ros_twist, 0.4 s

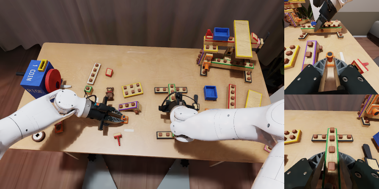R 502 -161 34, 70 6 -72, 8 -100 -1, 31. L 403 64 29, 1 -85 -53, -100 0 -2, 14. Camera 105 -46 829, 47 3 -88, 7 -100 0

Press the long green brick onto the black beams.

right_twist: {linear: {x: 0.000, y: 0.000, z: 0.000}, angular: {x: 0.00, y: 0.00, z: 0.00}}
right_gripper: {position: 0.000}
left_twist: {linear: {x: -0.001, y: -0.001, z: 0.000}, angular: {x: -0.01, y: 0.00, z: 0.00}}
left_gripper: {position: 0.036}
